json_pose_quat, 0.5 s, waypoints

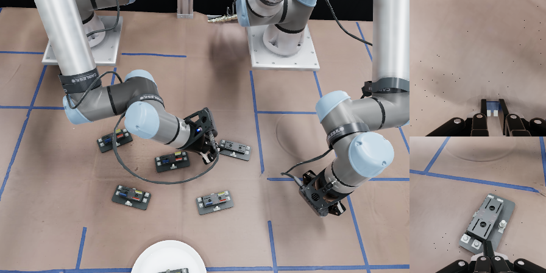R 464 110 20, -15 67 -73, 98 21 0, 0. L 623 365 13, -1 0 -100, -84 -54 0, 16. Camera 871 14 798, -50 6 -86, 2 100 6
{"right": {"position": [0.464, 0.110, 0.020], "rotation": [0.286, -0.583, -0.725, -0.230], "gripper": 0.000}, "left": {"position": [0.623, 0.365, 0.013], "rotation": [0.000, -0.879, 0.477, 0.003], "gripper": 0.016}}

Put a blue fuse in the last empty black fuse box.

{"right": {"rotation": [0.286, -0.584, -0.725, -0.229]}, "left": {"position": [0.623, 0.364, 0.025], "rotation": [-0.027, -0.847, 0.531, 0.019], "gripper": 0.032}}
